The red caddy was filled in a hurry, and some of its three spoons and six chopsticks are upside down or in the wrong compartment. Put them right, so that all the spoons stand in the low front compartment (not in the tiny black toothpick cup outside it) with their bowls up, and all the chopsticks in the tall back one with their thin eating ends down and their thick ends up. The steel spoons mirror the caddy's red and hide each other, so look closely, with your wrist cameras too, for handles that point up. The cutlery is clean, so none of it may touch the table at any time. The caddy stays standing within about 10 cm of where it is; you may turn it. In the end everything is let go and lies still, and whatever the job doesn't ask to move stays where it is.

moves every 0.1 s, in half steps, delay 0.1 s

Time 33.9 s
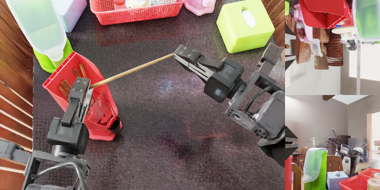C567 R520642335421500561500600500004e621648237 L473641316519500598500400500029e456649177

L502500505500500500471
L502500501500500500471
L502500501500500500482
L502500501500500500494
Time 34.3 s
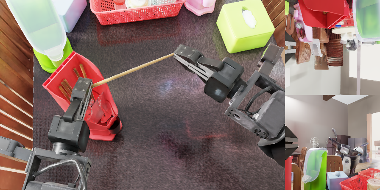C567 R520642335421500561500600500004e621648237 L473641317519500598500400500006e456649177

L502500501500500500494
L502500501500502500494
hold
Le507504499
Le509504499
hold
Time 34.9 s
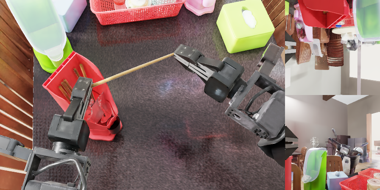C567 R520642335421500561500600500004e621648237 L473641317519501598500400501006e456649178

hold
hold
R500500500500500500521
R500500500500500500520
R502500501500500500515
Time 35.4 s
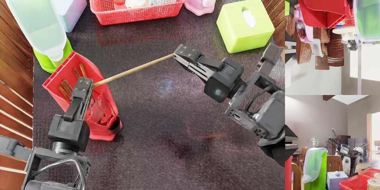C567 R520642335421500561500600500019e621648237 L474642317520501598500400501006e457650178

hold
hold
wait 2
R518500499
R538500496
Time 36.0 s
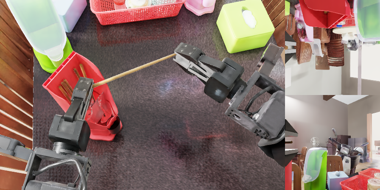C567 R521642334421500561500600500022e623647237 L474641317520500598500400500006e456649178

R551502491503498497500 L489494500498500506494
R557504489509496493500 L479486498495500511494
R533510494519490486500 L461468499493502523494
R505514498525484480500 L451458499491506533494
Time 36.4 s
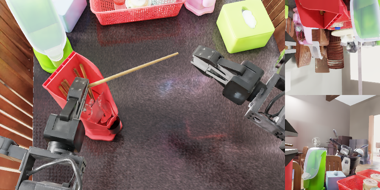C567 R530642332418499558504600508022e631643236 L470640317520507598508400506006e452647178

R493512501528484479500 L445450501491506537494
R490508502529484482500 L449450503489504537494
R488508502527482481500 L456450506489504537494
R488510502528482479500 L458452507491506537494
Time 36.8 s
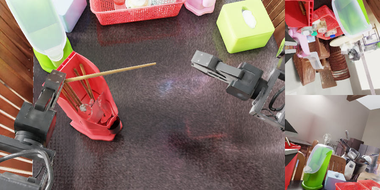C567 R528645332412501547516594529022e636639244 L459632317519522596534407514006e440639181

R487508501529482482500 L464456509489506537494
R487510501529482482500 L466460510488504538494e459462535
R487510501527484481500 L474464511489506537494
R487510501527484481500 L476466512489506537494
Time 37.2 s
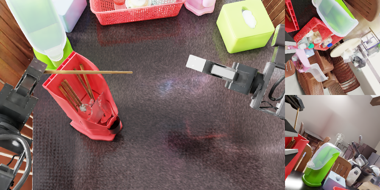C567 R526647332407505536524583550022e638636253 L453625318516535592558421520006e430631188

R486510498530482480500 L484472517487506536494
R486510498530482480500 L495476524487506536494
R486508498527482481500 L509482530489506537494
R487510501527482481500 L520484536489506537494
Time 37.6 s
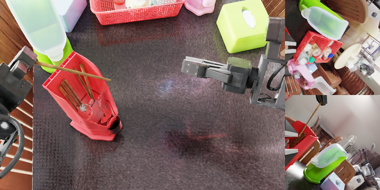C567 R523650331404513526528566570022e639633261 L451621322508547588577442525006e426624199

R487508501529482482500e495492533 L530492538487506536494
R487508499529482482500e494494530 L529494540487506536494
R487508501527482481500 L534504538487508536494
R487510501527482481500 L535512536487506536494
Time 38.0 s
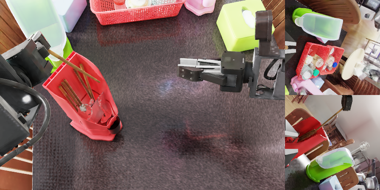C567 R521652331404521518526549584022e639631266 L456621329499556583589463526006e426621212

R487506501527484483500 L533520529489506532494e522492561
R489506500521488487500 L530520521492506525494
R492504499515490489500 L522520515492504518494
R494502498511492494500 L515514511495502513494
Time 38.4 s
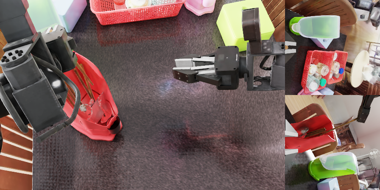C567 R519655331405530512522531593022e639628273 L461625334489560579596484525006e430619224

R492500499515490491500 L511512509495502511494
R492504499518490488500 L510512506496502509494
R491502501517490490500 L510512506496502509494
R492502499511492494500 L505508504497502507494
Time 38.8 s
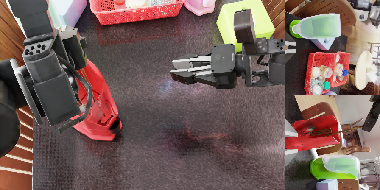C567 R518656331407537509517518597022e639626277 L464628336485562577597493524006e432618227

R492502499515490491500 L504504502
R489506500521486487500
R489502500517490490500
R492502499512492492500
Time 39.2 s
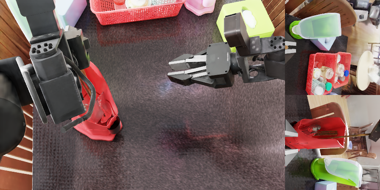C567 R517657331410542507511506599022e638625280 L464628336485562577597494524006e432618228

R494502498512492492500
R496500500506496496500
hold
hold
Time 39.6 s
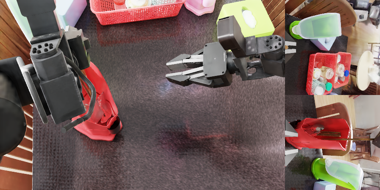C567 R516658331411545507508501600022e637624281 L465628336485562577597495524006e432618228

hold
L500520500500496500494
L501542498
L506566496498494499494
L506574496497492501494
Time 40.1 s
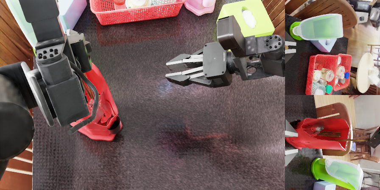C567 R516658331411545507508501600022e637624282 L464633336482562577596495527006e433620227

L509580493496494500494
L509554495
L504554495498496499494
L503562497500494500494
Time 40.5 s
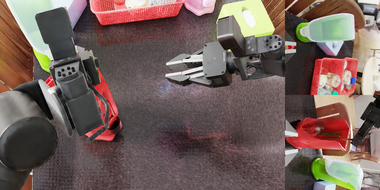C567 R516658331411545507508501600022e637624282 L464646336477562575595497531006e436627224

L508572492
L509570493
L507570494e523536481
L505560493e522530483
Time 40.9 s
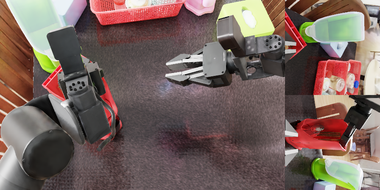C567 R516658331411545507508501600022e637624282 L466658335476562575595497532007e438631222

L505542493
L499518497501498498514
L501510498501498498512
L503504499500498500509
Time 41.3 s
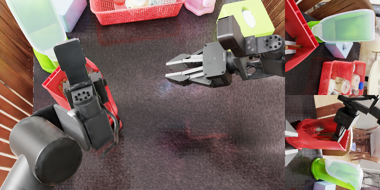C567 R516658331411545507508501600022e637624282 L466665335476562574594497533015e441634220

hold
hold
hold
hold
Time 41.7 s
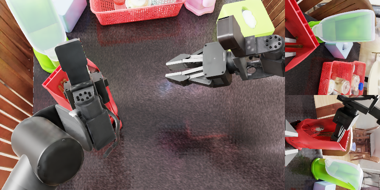C567 R516658331411545507508501600022e636625281 L466665335476563574594497533017e441635220

R493502497501506498500
R485506494500510496500
R466508484498518495500 L503486488
R455512483497528492500 L507472477
R452510476496524494500 L508456464501500498500
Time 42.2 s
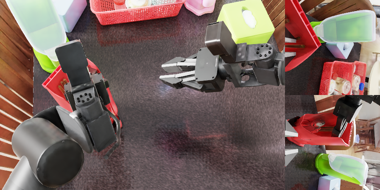C567 R511661329416551519523501597022e632630281 L467663332476563574594497534017e440635218

R456506480498522495500 L508448454502500496500
R463506485498520495500 L508450456502498496500
R462506482497520497500 L503462447502494490518
R461508484496522494500 L496472436502492484518
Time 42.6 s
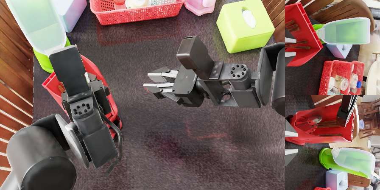C567 R504663327422554530537502593022e623638279 L469655324477564574593494535020e438634213

R462508482495520496500 L490480435502492484511
R462504487497520497500 L490486435503490482500
R463510485496520494500 L487488432505488478500e495508422
R461510484496520494500e418538462 L486492429503488477500e495504418
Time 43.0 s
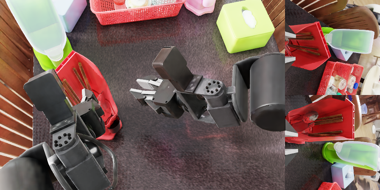C567 R497666324430559541552502585022e609647274 L467651310480565573589481541034e435635201

R463510485498522495500e419532460 L486492429503488477500
R463510485496522494500 L487490427502488479500
R466516484494520493500 L489490428502488479500
R467512486495520496500 L490492435504488480500
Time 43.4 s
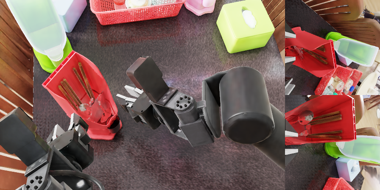C567 R489669321442564551566501575022e592653267 L464649294485566573579464549034e433632182

R474510489498516495500e464502494 L491494444502490484500
R479510487497512497500e480498507 L493496454501494487500
R486508496500510496500 L493496465500494489500
R487506495499508497500 L495498470499496491500
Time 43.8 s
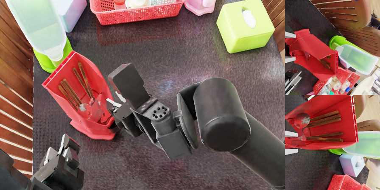C567 R485670319449566555573500568022e585654265 L463648286488567574573455552034e431627171

R490502498501506498500 L498496480
R494502500501506498500e505494524 L496496483501498498500
R494502500e510492532 L497496486502496496500e504494480
R498506504502504496500 L497498486500496496500e506494481
